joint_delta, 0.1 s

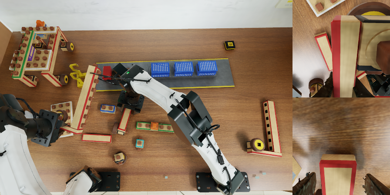R joints 44 141 118 -68 -21 57, 292 126 25, -27 23 -94, -24 -96 -17, 53. L joints 38 71 63 -78 17 -35, 187 337 176, 24 -18 -95, 92 -27 29, 15. Camera 60 36 785, 36 1 -93, 0 -100 -1

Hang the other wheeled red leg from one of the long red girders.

R503497497508496511500 L500500500500500500485
